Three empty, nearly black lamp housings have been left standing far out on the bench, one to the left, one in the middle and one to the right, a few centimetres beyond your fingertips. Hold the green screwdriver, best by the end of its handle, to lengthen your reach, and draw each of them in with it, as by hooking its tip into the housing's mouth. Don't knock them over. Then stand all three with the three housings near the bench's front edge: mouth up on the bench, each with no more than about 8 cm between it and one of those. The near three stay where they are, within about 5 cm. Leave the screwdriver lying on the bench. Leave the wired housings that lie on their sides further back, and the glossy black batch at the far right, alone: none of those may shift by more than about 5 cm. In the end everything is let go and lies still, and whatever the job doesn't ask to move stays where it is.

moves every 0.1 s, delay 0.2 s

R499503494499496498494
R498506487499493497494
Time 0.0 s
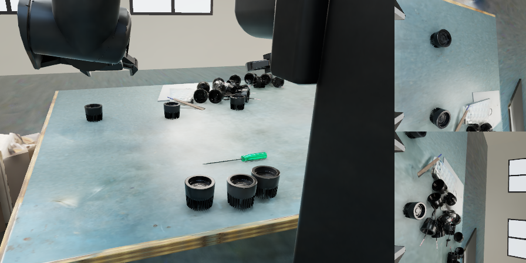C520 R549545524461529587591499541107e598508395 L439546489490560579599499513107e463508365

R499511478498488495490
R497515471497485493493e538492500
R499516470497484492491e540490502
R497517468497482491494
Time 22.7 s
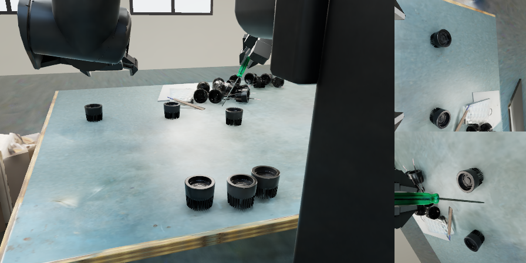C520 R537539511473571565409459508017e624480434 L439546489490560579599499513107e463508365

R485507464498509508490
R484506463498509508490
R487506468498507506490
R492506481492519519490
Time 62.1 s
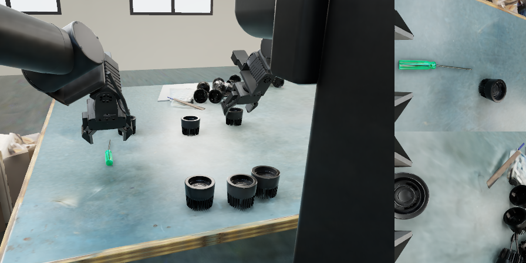C520 R533583524477579557593500537081e586493433 L446575440482578560596500528070e432491336

R497500500500499500464
R498499500500499500464e501497504
R498500500500500500474
R501500501500500499487
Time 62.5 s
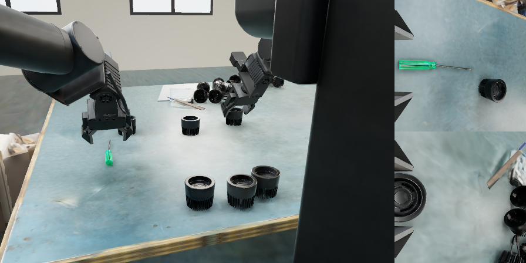C520 R531584524477579557593500537066e583492434 L446575440482578560596500528070e432491336

R501500501500500500487
R499500500500500500486
hold
hold
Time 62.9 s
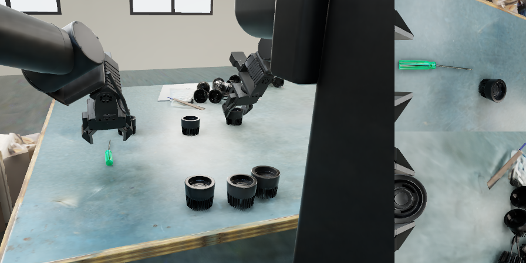C520 R532584525477579557593500538060e583491434 L446575440482578560596500528070e432491336

hold
hold
hold
R500489491 L500499513500500500506
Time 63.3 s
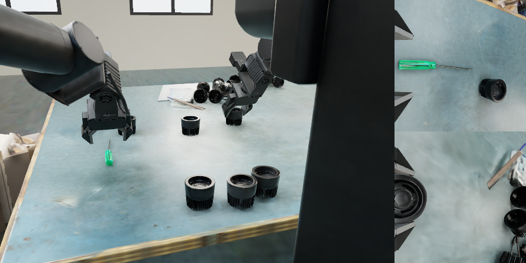C520 R532584525477579557593500538060e584492434 L446575440482578560596500528070e432492337

R501478482 L500498527500501500507
R503484472500498501490 L501493540501501500511
R505495466 L501492542501501500508
R505501462500498500490 L501492543502501500505
R503501476 L500494528
